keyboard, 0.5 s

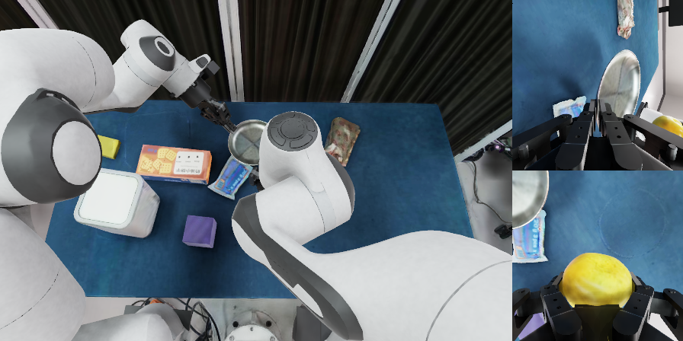R 51 697 203, 0 100 0, 88 0 -48, 67. L -70 745 419, 66 62 -43, 52 -78 -34, 4. Camera 867, 0 93 36, 100 0 0

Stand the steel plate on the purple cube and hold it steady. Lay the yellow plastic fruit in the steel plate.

R> a54 r4 s14 q3 x40 L> a26 f1 s53 e11 x4
